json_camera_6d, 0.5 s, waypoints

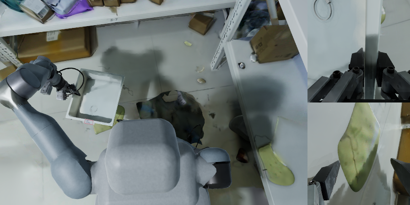R -205 130 1536, -76 -21 61, -43 -55 -72, 75. L -420 -43 1382, 33 36 87, -93 -6 37, 12. Camera 1554, -1 -32 -95
{"right": {"position": [-0.205, 0.130, 1.536], "rotation": [-0.490, 0.806, -0.330, -0.426, -0.552, -0.716], "gripper": 0.075}, "left": {"position": [-0.420, -0.043, 1.382], "rotation": [-0.184, 0.932, -0.312, -0.926, -0.058, 0.372], "gripper": 0.012}}

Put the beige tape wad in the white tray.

{"right": {"position": [-0.151, 0.070, 1.473], "rotation": [-0.708, 0.419, -0.568, -0.033, -0.823, -0.567], "gripper": 0.075}, "left": {"position": [-0.420, -0.043, 1.382], "rotation": [-0.183, 0.932, -0.312, -0.927, -0.058, 0.371], "gripper": 0.000}}
